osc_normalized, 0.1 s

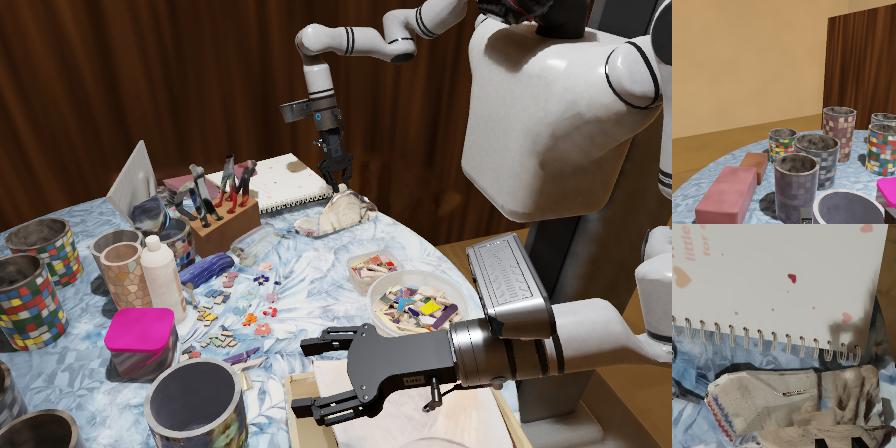R 253 -309 93, -14 29 -95, -91 -42 1, 23. L 420 328 244, 93 -25 -28, -26 -97 2, 62. Camera 454 607 605, -17 -82 -55, -98 20 0

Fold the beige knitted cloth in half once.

[0.008, -0.011, -0.011, 0.003, 0.008, 0.003, 1.00, 0.000, 0.000, 0.000, 0.000, 0.000, 0.000, -1.00]
